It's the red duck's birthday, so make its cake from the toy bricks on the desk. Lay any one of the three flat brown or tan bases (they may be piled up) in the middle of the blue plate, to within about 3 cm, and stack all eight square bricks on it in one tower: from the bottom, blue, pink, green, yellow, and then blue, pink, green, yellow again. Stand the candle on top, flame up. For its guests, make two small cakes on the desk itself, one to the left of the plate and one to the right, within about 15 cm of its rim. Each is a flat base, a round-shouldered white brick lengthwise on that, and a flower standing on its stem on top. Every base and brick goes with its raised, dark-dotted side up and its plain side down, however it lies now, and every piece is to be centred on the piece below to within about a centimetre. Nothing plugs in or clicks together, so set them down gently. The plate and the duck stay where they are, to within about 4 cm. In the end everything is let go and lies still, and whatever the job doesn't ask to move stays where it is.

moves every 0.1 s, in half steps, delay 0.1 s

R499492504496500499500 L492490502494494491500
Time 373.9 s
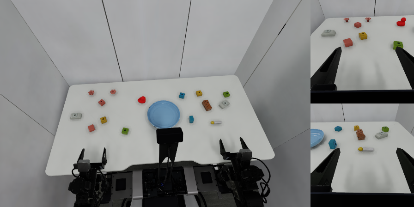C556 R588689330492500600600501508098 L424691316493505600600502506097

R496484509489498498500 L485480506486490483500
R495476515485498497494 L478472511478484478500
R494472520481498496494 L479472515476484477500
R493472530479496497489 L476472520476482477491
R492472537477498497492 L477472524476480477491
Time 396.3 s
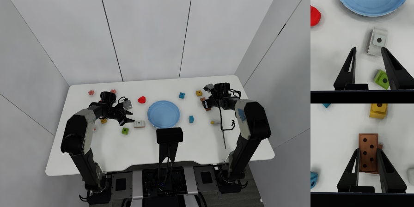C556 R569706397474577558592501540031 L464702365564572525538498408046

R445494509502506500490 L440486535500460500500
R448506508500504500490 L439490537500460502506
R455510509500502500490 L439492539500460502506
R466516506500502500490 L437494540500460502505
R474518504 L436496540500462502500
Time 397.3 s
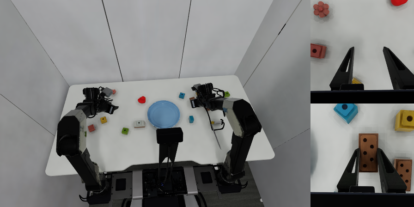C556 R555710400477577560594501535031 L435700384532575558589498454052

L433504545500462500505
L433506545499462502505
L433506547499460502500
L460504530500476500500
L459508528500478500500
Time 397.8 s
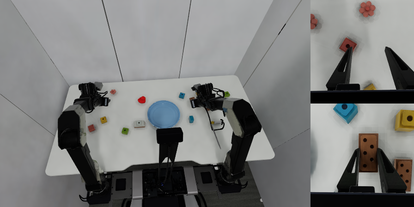C556 R555710400477577560594501535031 L419700395511575565599499485059

L445506536500468500500
L455504527500476500500
L457508527498476500500
L444510534496466501500
L459506526498478500500
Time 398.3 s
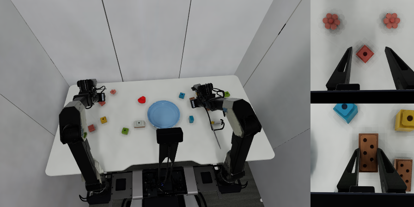C556 R555710400477577560594501535031 L409701402496575565600499508059

L459512526498478500500
L453510528498472500500
L457506529500476500500
L464510521498480500500
L467510518498482500500
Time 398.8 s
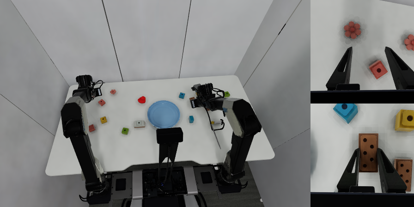C556 R555710400477577560594501535031 L399702409482576562596500528059

L471508517500484500500
L475506514500486500500
L480506509498488500500
L481504507498492500500
L483504508
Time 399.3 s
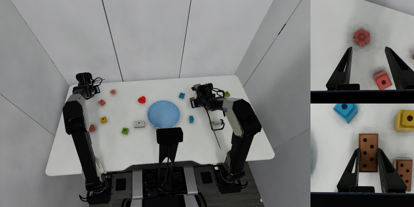C556 R555710400477577560594501535031 L394703412475576559592500539059

L481502509
L481504509
L483504506500496500500
L490502500
L494502499
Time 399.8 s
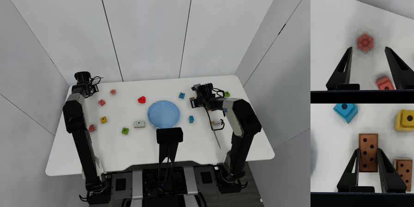C556 R555710400477577560594501535031 L392704414474576559591500541059

L496500499
L496500499
L496500499
L496500499
L496500499
L496500499
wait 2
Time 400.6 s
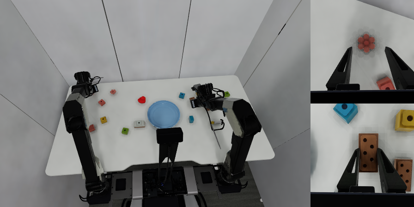C556 R555710400477577560594501535031 L391704414473576559591501541059

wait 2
R500510498501502498490 L497510503
R501520498 L491522506500498498500
R499528496 L491532513
R501528498 L490538517
R501522498 L494536516
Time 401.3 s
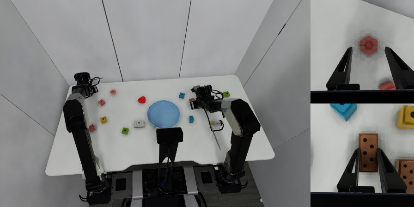C556 R555713399478577561594499534031 L389708415473577558591500542059

R501516498 L494530516
R500508500 L495522514
L496516511
R500500500500500500516 L499510506502500500464
R500500500500500500516 L501502504502500500464
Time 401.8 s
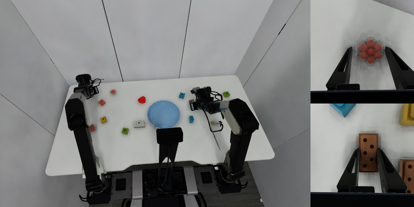C556 R555716399479577560594499534033 L388714418473577558591500542052

R500500500500500500511 L500498502502500500477
L500498502502500500487
L500498502500500500487
L500500500500500500487
hold
R502486493 L502484500
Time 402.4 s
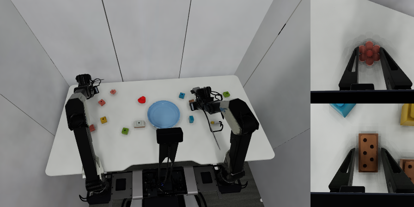C556 R555716399479577560594499534045 L388714419473577558591500542036

R505472486 L502466500
R511458487502512501500 L516452490500510500490
R515448492502522501500 L530440480502518501490
R517456494502524500500 L545446467504518501490
R520464497502524501500 L555456456502518501490
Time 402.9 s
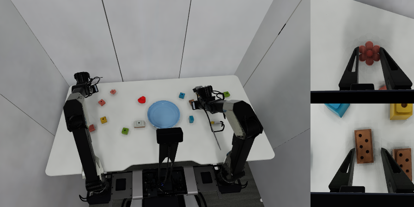C556 R558710397486577562597500523045 L391707416477577559593500537036

R519474495502522501500 L560466459500518502490
R524478496502520500500 L563470460502518500490
R524482496502522500500 L564476456502518500490
R526484498502522500500 L563478454502518501490
R526486498500522500505 L565480454502518501490
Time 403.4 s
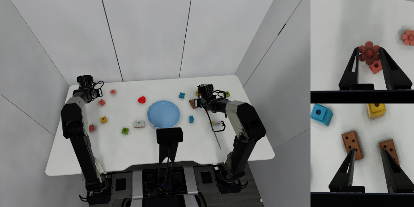C556 R564706396499577564600499502045 L404702405485577562597499524036

R531486499500524502505 L567482451502518501490
R531488499502522501500 L565484452502518501490
R533490500502524500500 L565484454502516500490
R533492498500524500500 L567486453502516500490
R531492501500522500500 L567488453502516501490
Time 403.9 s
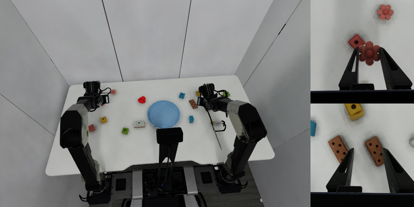C556 R571704396512577563598500482050 L418699394493577563599500511036

R533494500500524500500 L565488452502516501490
R535498500500524500500 L565490452502516500490
R535502500500522500500 L565490452502514500490
R535502500500524500505 L565492452502514501490
R535500500500524500505 L565494452502516501490
